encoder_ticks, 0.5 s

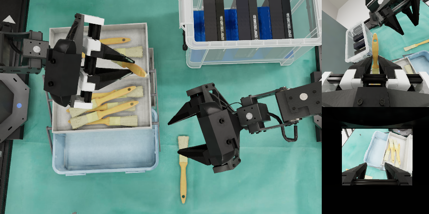R joints 12 -7 30 1 13 -12, -100 -18 226, -18 79 -58, 93 33 15, 47. L joints 3 -27 38 0 17 29, 21 74 285, 5 -87 -49, -88 19 -44, 13. Camera -150 0 799, 18 3 -98, 1 -100 -2
2188,1972,2390,2054,2199,1913,47,2087,1745,2483,2052,2243,2379,13

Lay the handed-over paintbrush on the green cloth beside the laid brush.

2139,1853,2508,2077,2063,1786,48,2060,1819,2551,2032,1924,2463,1
